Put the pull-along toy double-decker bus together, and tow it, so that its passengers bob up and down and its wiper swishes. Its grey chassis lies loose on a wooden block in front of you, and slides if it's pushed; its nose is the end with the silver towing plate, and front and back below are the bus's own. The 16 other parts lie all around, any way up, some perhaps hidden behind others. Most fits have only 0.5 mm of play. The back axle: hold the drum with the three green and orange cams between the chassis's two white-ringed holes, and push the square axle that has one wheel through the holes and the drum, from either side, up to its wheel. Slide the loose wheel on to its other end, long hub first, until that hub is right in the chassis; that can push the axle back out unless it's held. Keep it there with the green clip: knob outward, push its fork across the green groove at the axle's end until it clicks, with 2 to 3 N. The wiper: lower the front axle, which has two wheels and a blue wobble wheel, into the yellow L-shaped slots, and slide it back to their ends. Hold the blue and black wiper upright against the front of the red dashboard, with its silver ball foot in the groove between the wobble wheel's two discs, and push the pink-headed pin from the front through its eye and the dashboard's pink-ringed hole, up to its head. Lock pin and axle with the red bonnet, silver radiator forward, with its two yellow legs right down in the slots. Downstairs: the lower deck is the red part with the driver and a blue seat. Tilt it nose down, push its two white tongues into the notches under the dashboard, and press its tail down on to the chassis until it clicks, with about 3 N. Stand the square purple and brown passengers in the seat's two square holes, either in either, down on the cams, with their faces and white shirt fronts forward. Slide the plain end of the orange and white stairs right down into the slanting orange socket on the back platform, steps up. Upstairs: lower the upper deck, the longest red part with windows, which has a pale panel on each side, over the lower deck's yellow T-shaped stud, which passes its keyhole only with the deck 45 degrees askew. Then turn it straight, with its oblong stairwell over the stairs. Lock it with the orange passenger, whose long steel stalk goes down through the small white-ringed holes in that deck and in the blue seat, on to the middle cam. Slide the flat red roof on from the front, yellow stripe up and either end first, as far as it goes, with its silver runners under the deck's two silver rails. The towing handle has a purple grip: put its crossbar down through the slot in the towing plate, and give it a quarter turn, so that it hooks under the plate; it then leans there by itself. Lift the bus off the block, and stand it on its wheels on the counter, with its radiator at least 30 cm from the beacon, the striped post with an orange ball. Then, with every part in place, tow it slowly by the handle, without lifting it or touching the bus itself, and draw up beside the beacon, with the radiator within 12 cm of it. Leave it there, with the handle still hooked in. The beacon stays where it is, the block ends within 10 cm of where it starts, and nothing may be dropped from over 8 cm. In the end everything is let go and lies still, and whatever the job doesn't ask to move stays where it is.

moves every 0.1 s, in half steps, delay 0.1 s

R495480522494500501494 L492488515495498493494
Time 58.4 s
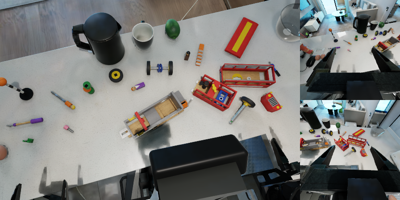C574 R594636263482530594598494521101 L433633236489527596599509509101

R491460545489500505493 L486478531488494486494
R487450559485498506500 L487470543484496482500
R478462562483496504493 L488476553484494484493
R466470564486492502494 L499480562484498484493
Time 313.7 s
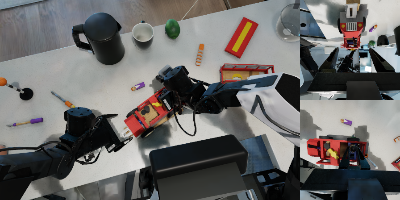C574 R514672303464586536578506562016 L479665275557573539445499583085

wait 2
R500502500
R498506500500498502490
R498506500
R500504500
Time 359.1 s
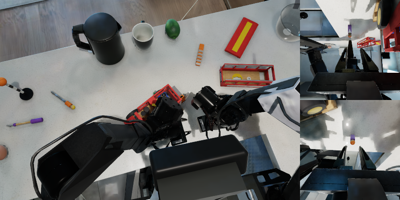C574 R552682276499600500597501526034 L533672275566573518475498597035

L438456482
L461466493
L458476485
L445480475
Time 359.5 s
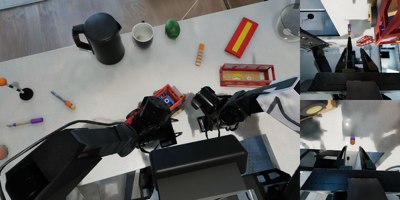C574 R552683276499600500597501526034 L524665273566573518475498597035

L435476474
L454480484
L462490483
L464494482
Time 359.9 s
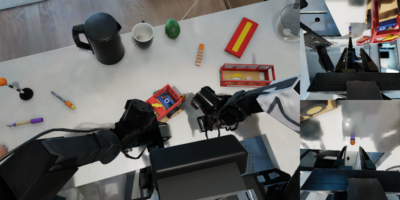C574 R552683276499600500597501526034 L514661270566573518476498597035

L464496482
L472494485
L477496487
L481498488
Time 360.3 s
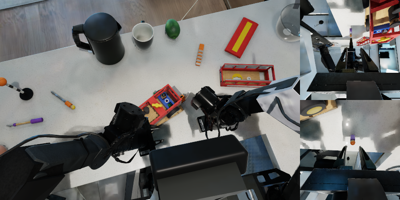C574 R552683276499600500597501526034 L509660267566573518476499597035

L483500490
L483500490
L483498490
L483498490
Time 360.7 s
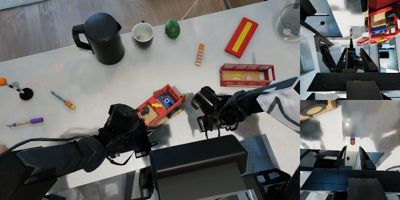C574 R552683276499600500597501526034 L506660266566573518476499597035

L489500493
L495502493
L499502494
L498502496
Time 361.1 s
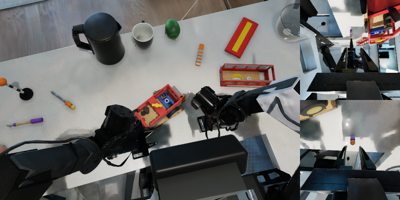C574 R552683276499600500597501526034 L504659265566573518476499597035

L498500496
L498502496
L500502496
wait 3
R502522500500500498500
R502538502
R506542501
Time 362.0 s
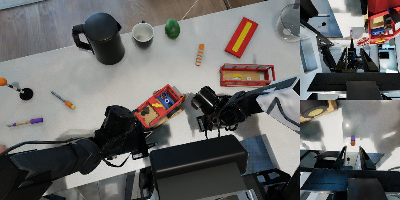C574 R551684277498600502597501526034 L504660265566573517476499597035

R508540497
R506532499
R504528498
R504524498
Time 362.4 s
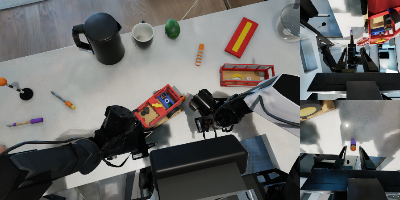C574 R551690277499600502597500526034 L504660265566573517476499597035

R504522498
R504518498
R504516498
R504518500
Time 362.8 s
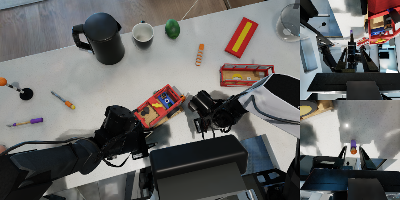C574 R551693277499600502597500526034 L504660265566573517476499597035

R504520498
R504514498498500498466
R504508498498500500466
R504504498498500500480
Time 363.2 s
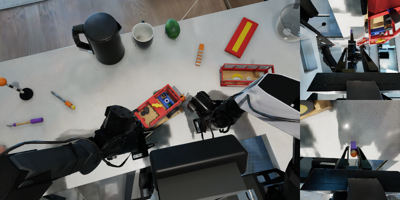C574 R551695277499600502596500526019 L504660265566573517476499597035

R504504498498502500484
R504504498498502500484
R504504498498500500484
R504504498
R504504498
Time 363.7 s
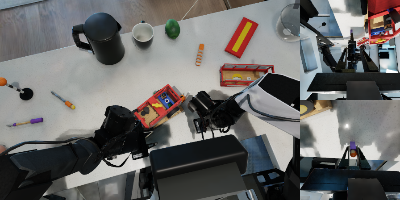C574 R551695277499600501596501526017 L504660265566573517476499597035

R502504498
R502504498
R502502498
R502502498
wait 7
R498474502 L481500494
R494444503 L463500490
R487428510504500502490 L457500489
R464418528509494507490 L457500491
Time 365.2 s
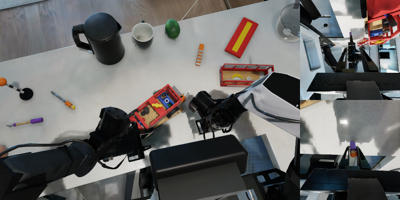C574 R553691276503600497596498526017 L500660263566573517476499597035

R458422527507490505490 L457500491
R452422529505490505490 L457498493
R465444520505492507490 L472500495
R465446522505492507490 L488500499
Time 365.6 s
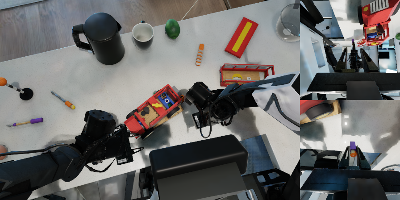C574 R548679280502600500595499530017 L493660262566573517476499597035

R463436522502490502490
R452426529503490504490
R450426530505488505490
R454426529505488505490
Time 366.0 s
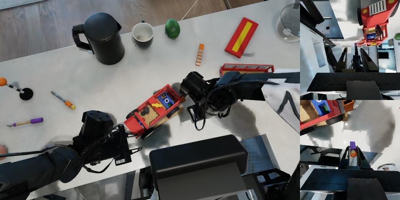C574 R542669284501600500593499536017 L492660261566573517476499597035

R452428529503488504490
R468452518503492504490
R455466521503488504490
R447468524502480502490
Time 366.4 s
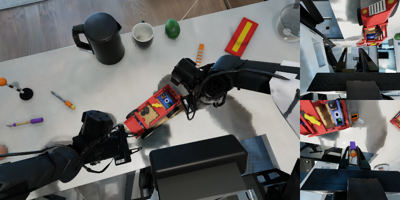C574 R536659288501600500590499543017 L492660262566573517476499597035

R434468530503478504490
R455474519503486504490
R462492514503488504490
R467502510504486502490
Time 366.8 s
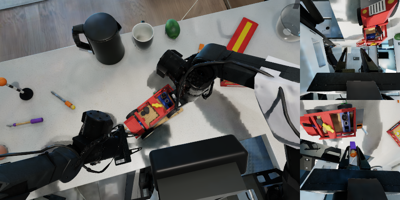C574 R527656293500600501585499552017 L492660262566573517476499597035

R467506510504488502490
R473504505502490502490
R477498505502492502490
R479496504502492502490
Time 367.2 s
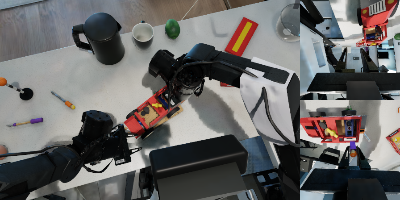C574 R523659295500600502582499558017 L492660262566573517476499597035

R479494504502492502490
R481494504504494502490
R481494504503494504490
R482494502502494504490
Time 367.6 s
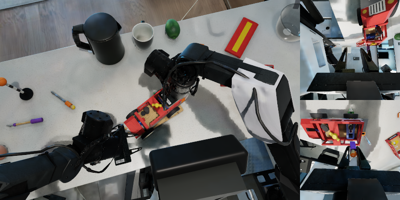C574 R520661296501600502579498561017 L492660262566573517476499597035

R486490500502496504490
R490488499
R492486497
R492486497
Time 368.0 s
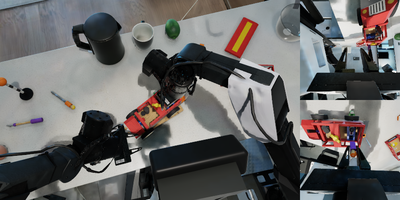C574 R519662297500600502578498562017 L492660262566573517476499597035

R494486497
R494486497
R494488497
R496492500
R498494500
R500496500
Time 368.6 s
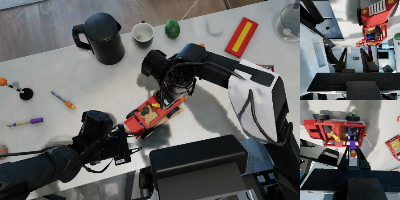C574 R518661296500600502578499563017 L492660262566573517476499597035

hold
hold
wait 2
R504512500
R508526503502502500490
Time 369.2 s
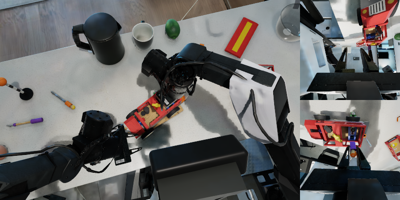C574 R518661296499600503578499563017 L492660262566573517476499597035

R508536501
R508536501
R506532501
R506522503
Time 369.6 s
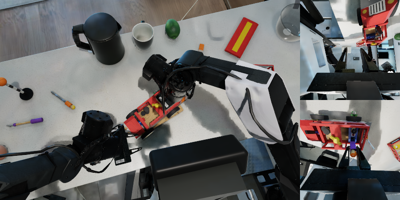C574 R518666296498600503578499563017 L492660262566573517476499597035

R506518503498500498490
R505518505
R503520504
R503522504
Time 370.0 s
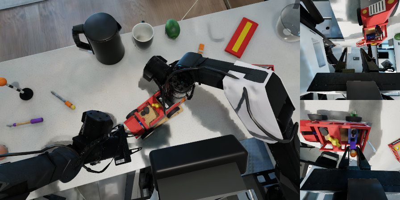C574 R518668296498600503578500563017 L492660262566573517476499597035

R504524502
R506522503
R506514501
R504510502
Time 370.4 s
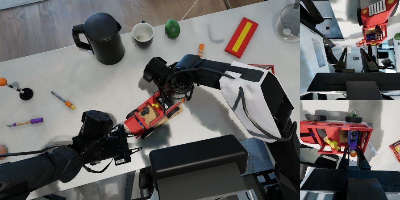C574 R519671296498600503578499563017 L492660262566573517476499597035

R504506502
R504506502
R504506502
R502506502
R502506502
R502504502
hold
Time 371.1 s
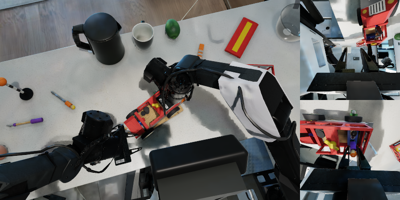C574 R519672296499600503578499563017 L492660262566573517476499597035

hold
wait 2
R500506500
R500512500500502498490
R502512500
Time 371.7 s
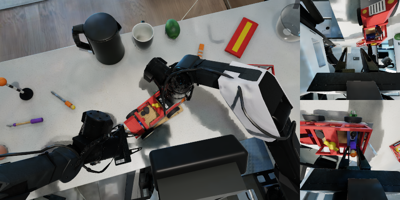C574 R519672296499600503578499563017 L492660262566573517476499597035

R502510500
R502506502
R502506500
R502508500
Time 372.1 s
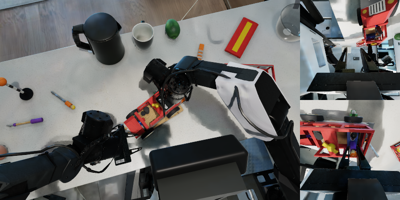C574 R519674296499600502578499562017 L492660262566573517476499597035

R502510500
R500510500
R500506500
hold
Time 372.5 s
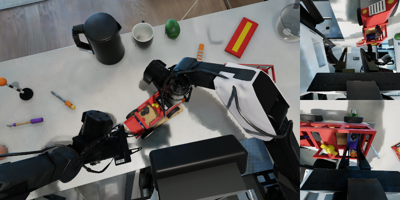C574 R519675296499600503578499562017 L492660262566573517476499597035

hold
hold
R502506502502500500490
R502512502
R502518500
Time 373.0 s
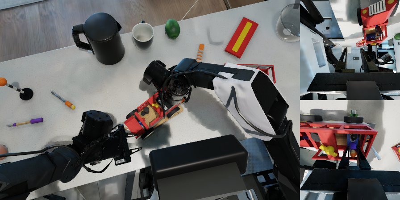C574 R519677296499600503578499562017 L492660262566573517476499597035

R500522500
R500516500
R500512500
R500510500498500500514
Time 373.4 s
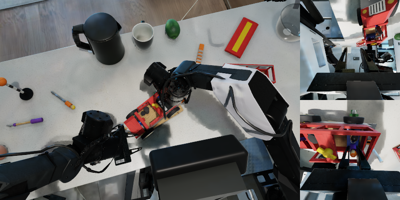C574 R519679296499600504578499562017 L492660262566573517476499597035

R500508500498498500508
R502506500498500500505
hold
R500494500
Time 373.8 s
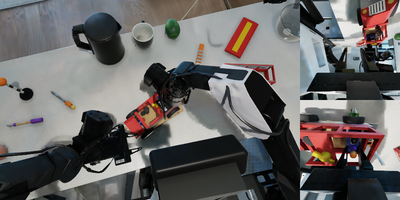C574 R519681296500600503578499562025 L492660262566573517476499597035

R500494500
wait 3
R498460500
R494424499502500500500
R501404510506496503500
R510404517508490503500
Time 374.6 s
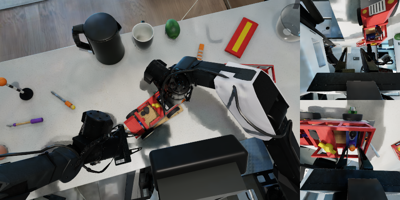C574 R520673296501600502578498562025 L492660262566573517476499597035

R544418537509480495505
R568426555513470490505
R585432561514470488508
R586430555512472487505
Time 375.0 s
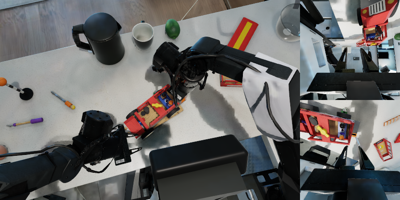C574 R529657303504600508565491575030 L492660262566573517476499597035

R577440544510474487507
R566454534508476487505
R552470522505480489500
R543490525503478488500
